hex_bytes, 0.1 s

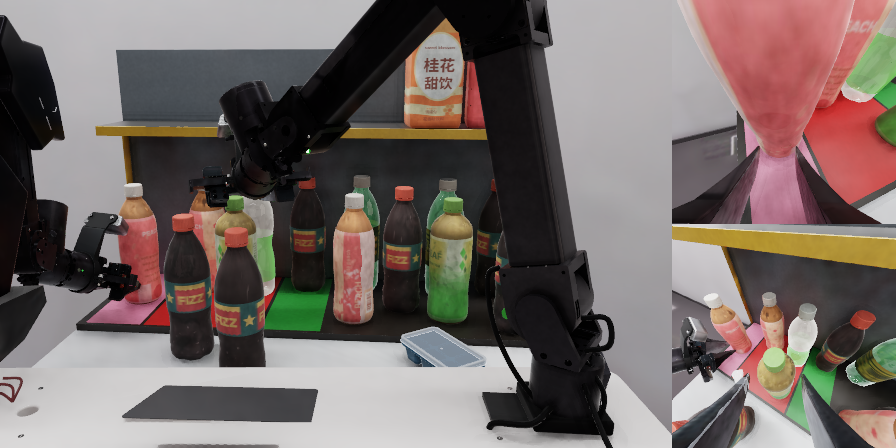R -142 184 821, -35 47 81, 92 0 39, 56. L -357 349 884, 35 48 80, 92 -1 -40, 38. Camera 404, 0 27 96, 100 0 0

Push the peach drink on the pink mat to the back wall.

7FC8018038008008006018327ED85D84E7FE7D3920
